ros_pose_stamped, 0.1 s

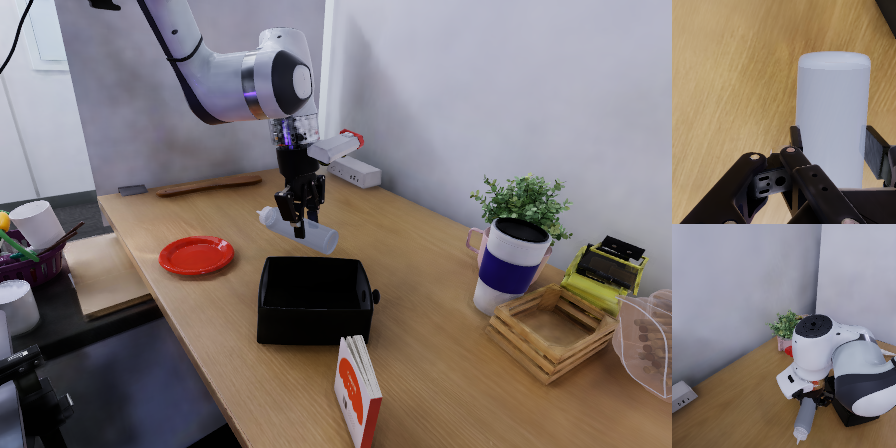R 644 203 68, 8 -19 -98, -94 -34 -1, 48. Camera 246 -275 399, 63 63 -45, 74 -67 9
pose: {position: {x: 0.6443, y: 0.2029, z: 0.0676}, orientation: {x: 0.814, y: -0.571, z: 0.085, w: 0.055}}
gripper: {position: 0.0477}

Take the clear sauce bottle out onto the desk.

pose: {position: {x: 0.6540, y: 0.1992, z: 0.0555}, orientation: {x: 0.814, y: -0.570, z: 0.091, w: 0.063}}
gripper: {position: 0.0083}
